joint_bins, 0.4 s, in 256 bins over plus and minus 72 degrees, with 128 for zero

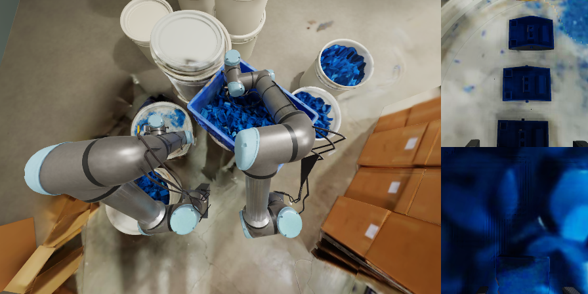R joints 100 -40 69 -119 -90 -61, 738 32 488, 0 -1 -100, -95 33 0, 64. L joints 99 -52 123 -162 -70 95, 454 529 394, -3 34 -94, 100 8 0, 79. Camera 248 74 1308, 13 1 -99, 2 -100 -1

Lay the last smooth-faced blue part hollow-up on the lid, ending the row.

128 128 128 128 128 128 189 128 127 128 129 128 128 231
